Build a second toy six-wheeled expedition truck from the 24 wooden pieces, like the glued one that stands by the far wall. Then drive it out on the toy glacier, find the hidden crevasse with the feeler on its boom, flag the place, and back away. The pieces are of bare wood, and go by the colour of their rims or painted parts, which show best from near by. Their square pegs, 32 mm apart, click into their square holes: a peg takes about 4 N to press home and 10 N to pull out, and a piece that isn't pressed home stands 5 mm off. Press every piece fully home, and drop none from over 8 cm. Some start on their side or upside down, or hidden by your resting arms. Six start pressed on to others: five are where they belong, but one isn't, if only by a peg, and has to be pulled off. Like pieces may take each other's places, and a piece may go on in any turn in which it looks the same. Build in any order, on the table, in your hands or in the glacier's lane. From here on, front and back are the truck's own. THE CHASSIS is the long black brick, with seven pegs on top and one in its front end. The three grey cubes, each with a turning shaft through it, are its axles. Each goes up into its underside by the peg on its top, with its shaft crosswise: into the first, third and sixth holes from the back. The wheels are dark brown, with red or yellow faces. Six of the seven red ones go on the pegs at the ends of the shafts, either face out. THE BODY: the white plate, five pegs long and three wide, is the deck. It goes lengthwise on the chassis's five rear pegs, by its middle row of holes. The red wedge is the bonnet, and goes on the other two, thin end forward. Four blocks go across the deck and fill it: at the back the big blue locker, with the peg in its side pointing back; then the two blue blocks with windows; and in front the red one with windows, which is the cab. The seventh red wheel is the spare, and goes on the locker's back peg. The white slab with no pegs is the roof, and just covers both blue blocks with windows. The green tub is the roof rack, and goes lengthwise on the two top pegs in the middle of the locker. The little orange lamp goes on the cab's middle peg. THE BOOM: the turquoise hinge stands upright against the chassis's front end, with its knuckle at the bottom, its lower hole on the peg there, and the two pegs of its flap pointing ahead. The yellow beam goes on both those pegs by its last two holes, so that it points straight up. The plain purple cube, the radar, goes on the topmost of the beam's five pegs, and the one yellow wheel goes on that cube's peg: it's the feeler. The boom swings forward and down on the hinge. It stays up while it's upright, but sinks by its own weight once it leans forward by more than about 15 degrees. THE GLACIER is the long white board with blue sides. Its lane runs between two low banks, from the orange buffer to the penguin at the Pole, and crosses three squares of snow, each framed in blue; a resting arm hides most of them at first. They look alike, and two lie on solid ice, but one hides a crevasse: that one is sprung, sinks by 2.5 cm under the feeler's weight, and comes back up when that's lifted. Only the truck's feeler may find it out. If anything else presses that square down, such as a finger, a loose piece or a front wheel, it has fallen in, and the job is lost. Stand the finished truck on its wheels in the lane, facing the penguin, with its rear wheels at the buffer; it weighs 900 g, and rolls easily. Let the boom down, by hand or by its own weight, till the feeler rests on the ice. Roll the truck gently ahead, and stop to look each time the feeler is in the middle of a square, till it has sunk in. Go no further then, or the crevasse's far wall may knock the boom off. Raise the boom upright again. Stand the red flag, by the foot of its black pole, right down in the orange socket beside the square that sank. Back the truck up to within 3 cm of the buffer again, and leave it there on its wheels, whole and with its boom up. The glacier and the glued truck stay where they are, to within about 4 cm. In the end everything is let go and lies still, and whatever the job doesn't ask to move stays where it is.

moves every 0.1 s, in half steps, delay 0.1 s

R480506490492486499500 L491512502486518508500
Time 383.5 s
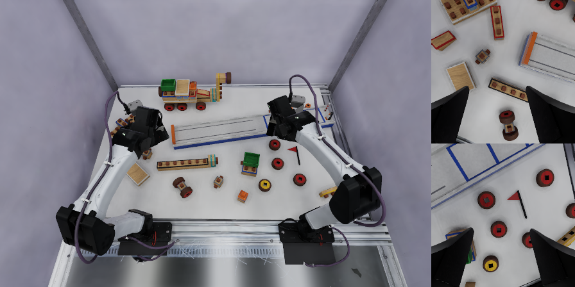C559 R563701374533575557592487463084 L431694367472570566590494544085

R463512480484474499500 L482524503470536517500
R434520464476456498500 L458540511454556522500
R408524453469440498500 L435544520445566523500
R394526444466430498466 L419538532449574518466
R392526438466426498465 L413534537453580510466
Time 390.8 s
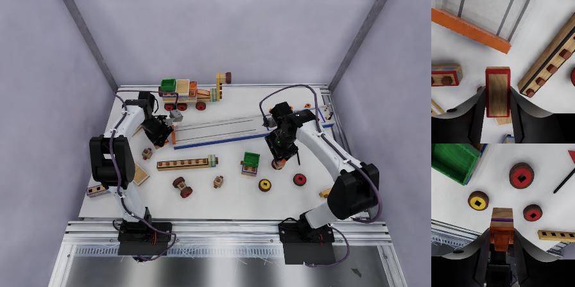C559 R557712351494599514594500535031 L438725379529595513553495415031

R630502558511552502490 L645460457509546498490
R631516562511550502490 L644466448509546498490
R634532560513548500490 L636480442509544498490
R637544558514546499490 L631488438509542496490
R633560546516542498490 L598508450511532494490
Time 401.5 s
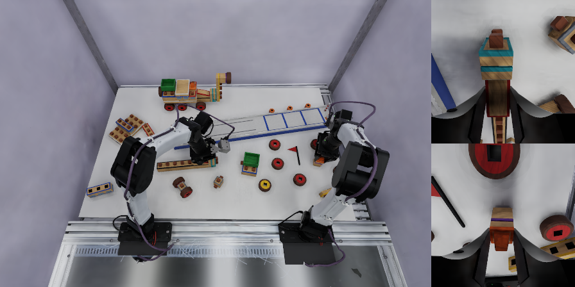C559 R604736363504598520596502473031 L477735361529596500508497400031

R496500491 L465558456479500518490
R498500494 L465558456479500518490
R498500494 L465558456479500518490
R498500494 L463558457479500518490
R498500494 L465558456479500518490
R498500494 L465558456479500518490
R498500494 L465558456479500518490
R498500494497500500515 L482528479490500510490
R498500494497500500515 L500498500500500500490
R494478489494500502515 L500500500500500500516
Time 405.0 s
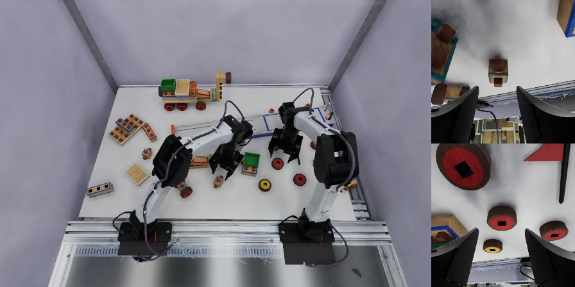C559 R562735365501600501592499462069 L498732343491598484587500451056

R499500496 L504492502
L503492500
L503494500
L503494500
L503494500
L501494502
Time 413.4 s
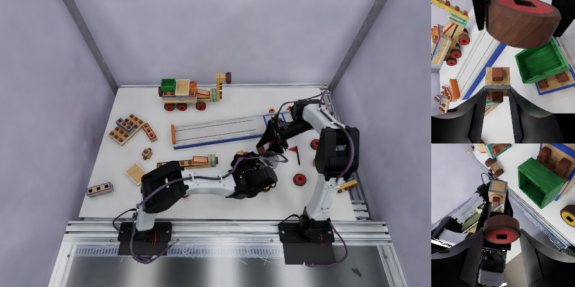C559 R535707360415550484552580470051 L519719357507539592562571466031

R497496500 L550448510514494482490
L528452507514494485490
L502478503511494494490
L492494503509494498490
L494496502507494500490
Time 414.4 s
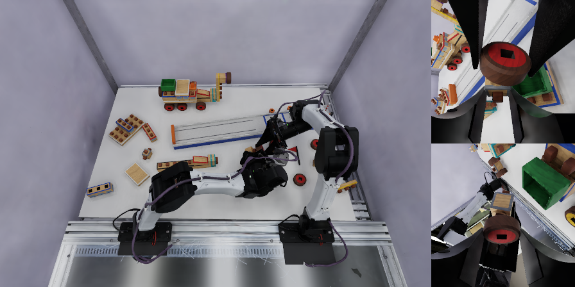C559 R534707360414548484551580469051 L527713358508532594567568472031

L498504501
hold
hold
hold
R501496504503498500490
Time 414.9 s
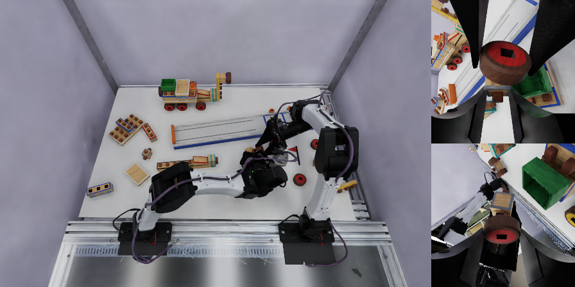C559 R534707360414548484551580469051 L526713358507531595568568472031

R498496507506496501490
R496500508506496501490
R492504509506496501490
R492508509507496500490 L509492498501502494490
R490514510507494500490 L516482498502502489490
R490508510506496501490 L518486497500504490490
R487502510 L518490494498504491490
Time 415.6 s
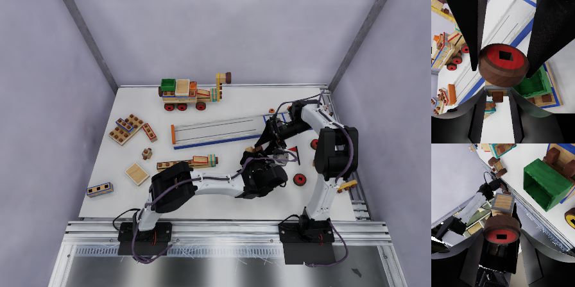C559 R534707360414548484551581471051 L527713359508531595568567472031

R487498510502498503490 L520496493497506492490
R487494510 L522500489495508494490
R486492508502500506490 L523502488495508494490
R484488509503500508490 L525504487494510495490
R485492504502498506490 L521500492495508494490
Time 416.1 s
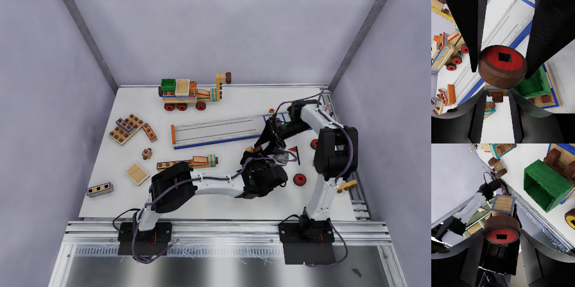C559 R533707360414548484551581471051 L527713359508531595569567472031

R488494497501498504490 L516494495497504492490
R488496494500496503490 L514492499500504493490
R488496491497496502490 L513490500500502493490
R490496490 L514492502500502493490
R490496490494496502490 L512492503498502491490
R488496491500502493490 L514490502498502491490
R486496491504506482490 L516490501500502490490
R486498491510510473490 L516488498500504490490
R485498494513512468490 L518488497500504490490
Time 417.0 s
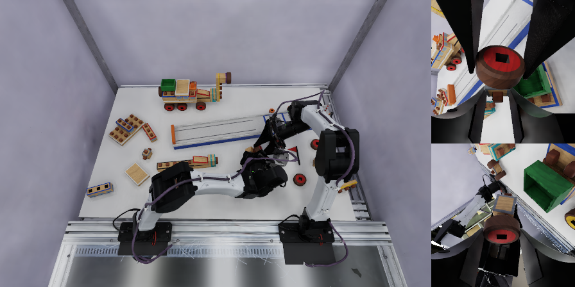C559 R533707360416552487553580472051 L527713358508531595568567472031

R486504495509514466490 L517488500500504490490
R485506496508516467490 L519488499499504488490
R484512499507518465490 L519482499500504487490
R487516500505516466490 L520476497501504484490
R488514501502512476490 L522476499501502484490
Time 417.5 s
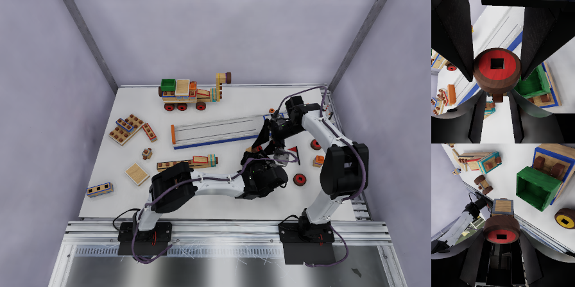C559 R532707359429570501568569476051 L527713358508530595569567473031

R490516500499508486490 L524472499501504482490
R490518500495504494490 L526466498502504479490
R490520500496502495490 L530462497503504478490
R491520502494494505490 L529462499503504478490
R492522503490490513490 L529462499503504478490
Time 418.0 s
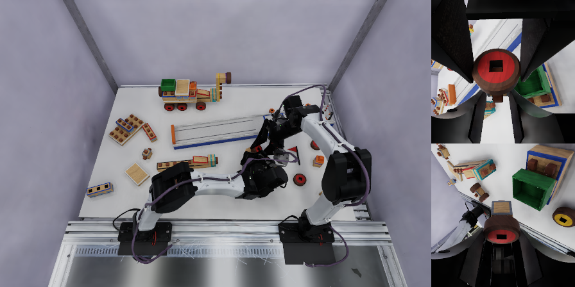C559 R532707359434575505572564473051 L527713358508530595569568473031

R492520503491490512490 L529462499503504478490
R491520502491490512490 L529462499503504478490
R494518502493492508490 L529462499503504478490
R494516502495494504490 L526462498502504479490
R494516502494494502490 L526464498503502480490
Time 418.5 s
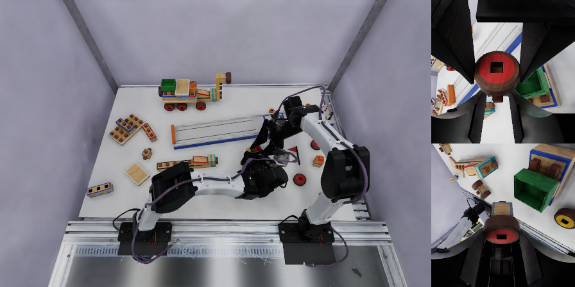C559 R531707359431572503569567474051 L527713358508530595569567473031

R494516502494494502490 L524464499503502480490
R494516502494494502490 L524466499503502480490
R492516503494494502490 L524466499503502480490
R492516503495494504490 L522466499503502480490
R490516503495494504490 L520466500503500483490
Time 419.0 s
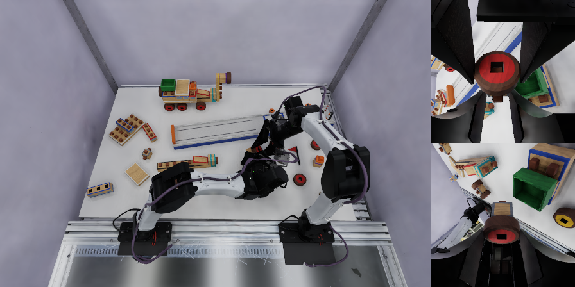C559 R532707359431572503569567473051 L528713358509530595569567472031

R490516503495494504490 L520466500503500483490
R490516503495494504490 L518466501503500483490
R488516504495494504490 L518466501503500483490
R488516504495494504490 L518466501503500483490
R488516504495494504490 L518466501503500483490
R492512503497496502490 L513476500502500486490
R494508502 L507482500502500489490
R498504501 L504488499501500492490
R500502500498498501490 L502492499502500493490
R500498500 L497498500502500496490
R500496500 L491502502502498499490
R500496500500496500490 L486510501500498503490
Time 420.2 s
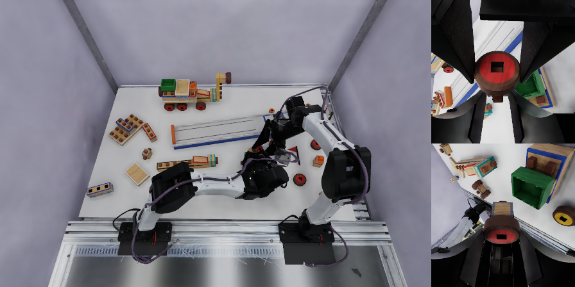C559 R533707359431572503569567472051 L529712358511530595570565471031

L483512500
L483512500
L481512501
L481514501
L481512501
R497498502 L481514501
R497498502 L481512501499498506490
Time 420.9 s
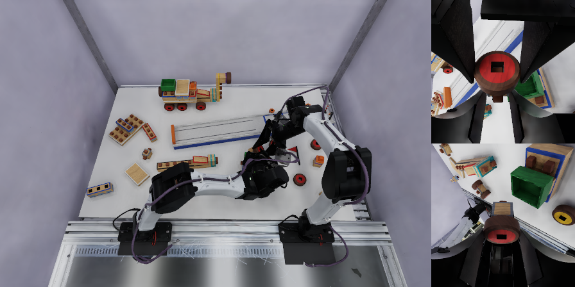C559 R533707359431573503569566472051 L530712358512530595571565471031

R497498502 L481512501499498506490
R495498504 L480512503499496508490
R496502505 L481514501499496508490
R498502507 L486516501499496508490
R498502507 L486516501499496508490
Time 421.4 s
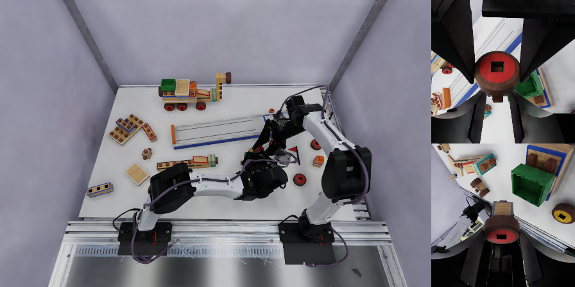C559 R533706358432573502570566473051 L529712357513529595571564471031

R499500506 L487514500499498508490
R499500506 L487512500499498508490
R499498506 L488512501499498508490
R500498507 L488510501499498508490
R499498506 L490510500499498508490
R499498506 L490510500499498508490
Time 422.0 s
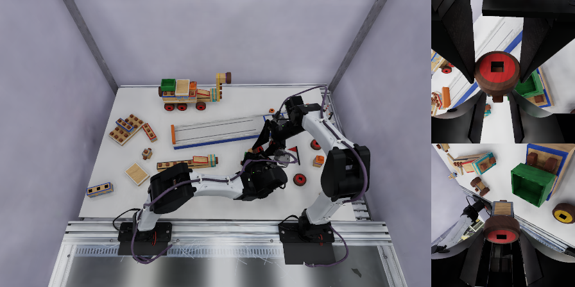C559 R533707358431573500570566472051 L529712357512530595571564471031

R500498507 L490510500499498508490
R501498504 L491508502499498508490
R501498504 L493510500499500508490
R502498503 L494508499500500507490
R502498503 L494508499499500506490
R501498502 L497504500500500503490
R500500500500500500490 L500500500500500500490
R500500500500500500516
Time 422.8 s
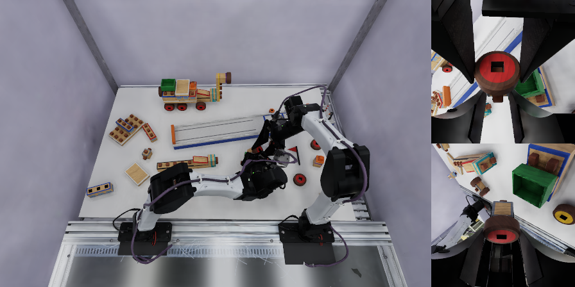C559 R532707358431573500570566473051 L529712357512529595572564471031

R500500500500500500516
R500500500500500500515
R501502494 L506496501
R503504490495500496500 L508494501
R502504489495500496500 L508494501
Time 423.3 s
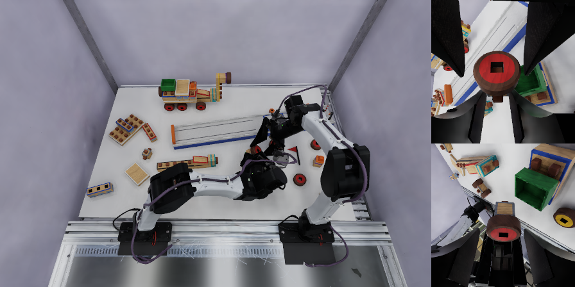C559 R532706359430572502569568475065 L527713357510531595570565471031

R502504489495500496500 L508494501
R514494495495500496500 L508494501
R524486499495500496500 L507496502
R539472509 L506496501
R547464520
R564470510500492490500
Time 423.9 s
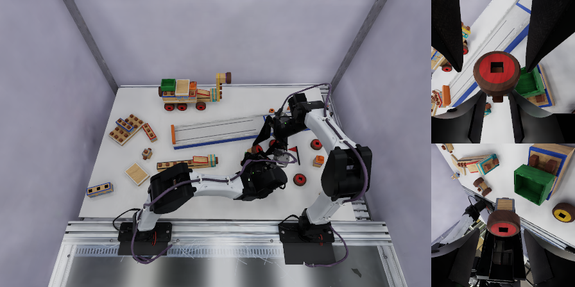C559 R535703360431572503569567474065 L528712357511529595572563472031

R576478496500486483500
R606494481513482463500
R629506476525482447500
R642528470536482431500 L501494494493500478490
R643534468546484424500 L501488492489498456490
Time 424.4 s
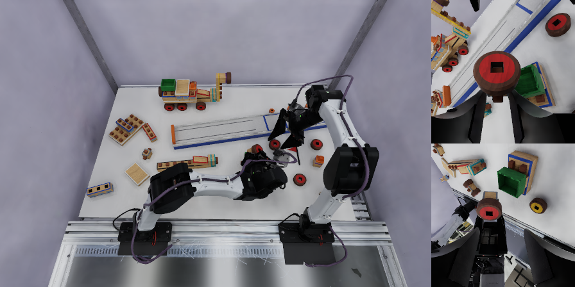C559 R551699362440580506578560482065 L528712357511529595572564472031

R633554464548486420500 L492472486484498427490
R627576470545488419500 L490450483479498404490
R617600483542494422500 L487434482474496387490
R609612496541498425500 L490428483471496380490
R590624498537500435500 L491436482466498381490
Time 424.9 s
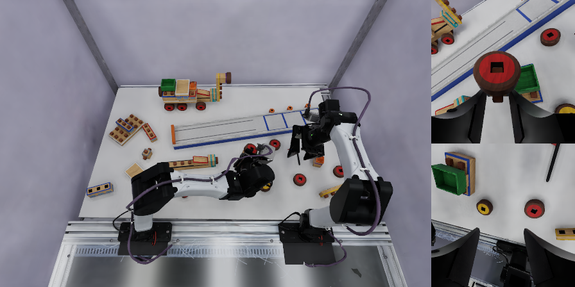C559 R571710352475594525596526499065 L523707355520531593591530471031

R575628497534502442500 L492450479465502382490
R550616490520500460500 L493454478462504384490
R530602480508500474500 L495452476462506384490
R518558497507498482500 L495446476462508384490
R513530508508498487500 L494440475462512381490
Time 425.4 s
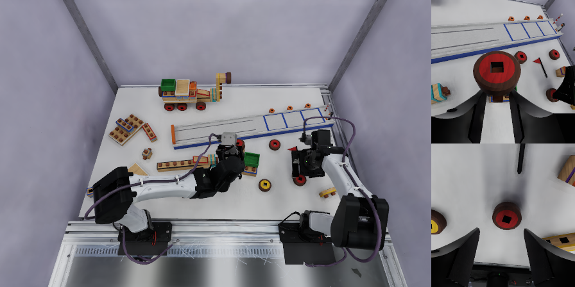C559 R579733343495595531600505501065 L515698353536530588590464476031

R512510516509498488500 L491436474463516383490
R512506516507500490500 L491432472463518383490
R512506509506500491500 L489426471464522385490
R511508504503500490500 L483422467467526385490
R508508501502500493500 L475424466471530394490
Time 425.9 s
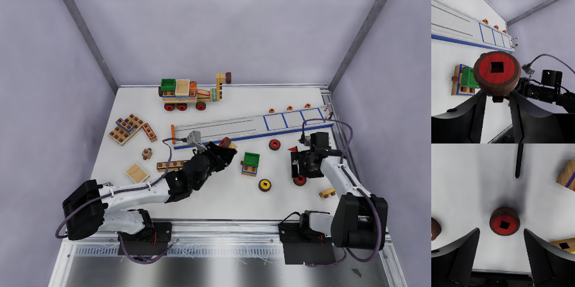C559 R580735345497594534600502501065 L506690351552519583550414488031

R504506499 L469426465476532401490
R504502499 L473444470484526425490
L476462478490520446490
L495472479495518466490
L505478484497516480490
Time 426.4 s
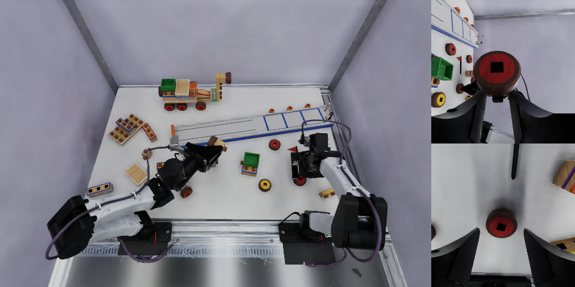C559 R581736345500594535600500502065 L496684350560503580507400498031

L513480483499514486490
L514482485500514490490
L512484486501512492490
L512486486501512492490
L510486490502510493490
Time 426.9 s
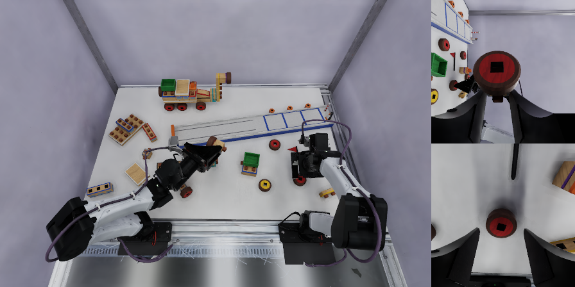C559 R581735345500594535600499502065 L497682349563501578502400500031

L507490492502506496490
L505496496
hold
hold
hold
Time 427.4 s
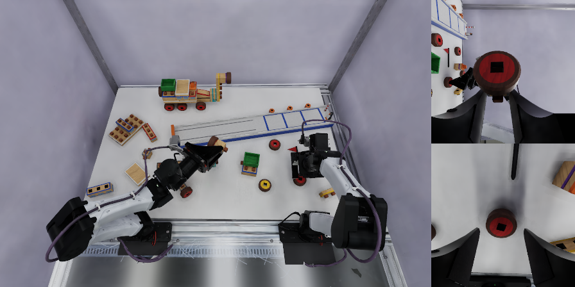C559 R581735345500594535600499502065 L498681348566498575499400499031

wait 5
L500502503
hold
hold
hold
R499510498
R497520500
R498524501
R499522508
R499516516
R499518516
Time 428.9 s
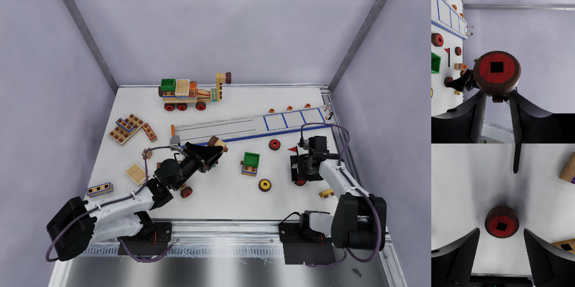C559 R581739342500594533600500502065 L498681348566499575499400499031

R499518516
R501520514
R501514514
R499510516
R501504514
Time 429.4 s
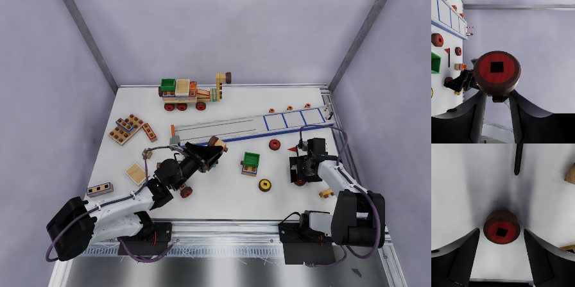C559 R581742343500594533600500502065 L498681348566499575499400499031

R501504514
R500504510
R500504510502500499495
R499504508502500499495
R499502506
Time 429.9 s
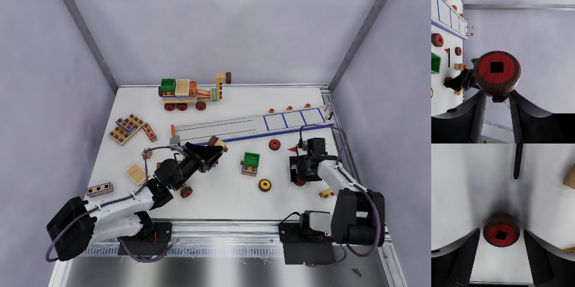C559 R581742344500594534600500502063 L498681348566499575499400499031

R498500504
hold
hold
R500500500499500498460
R502500499497502500460
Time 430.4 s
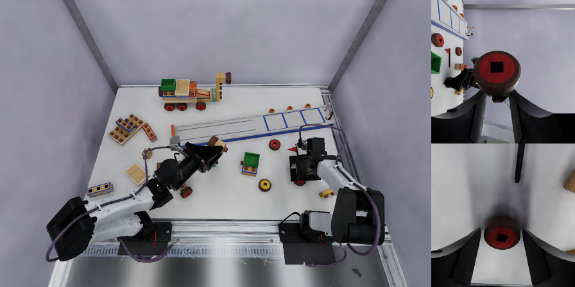C559 R581742345500594535600499502056 L498681348566499575499400499031

R502500499497502500460
R502498499500502500460
R502498499500502500460
hold
hold
hold
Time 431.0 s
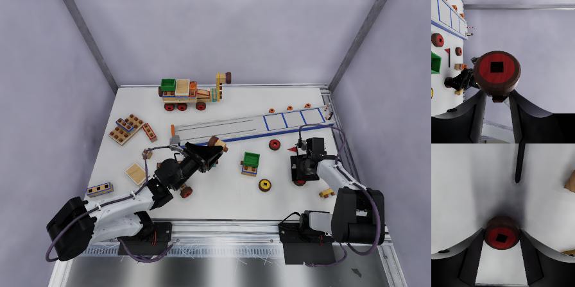C559 R580742345500594535600499502051 L498681348566499575499400499031

hold
R495476496498504504490
R486454495498508507490
R458422521514516522490
R430392557538522534490
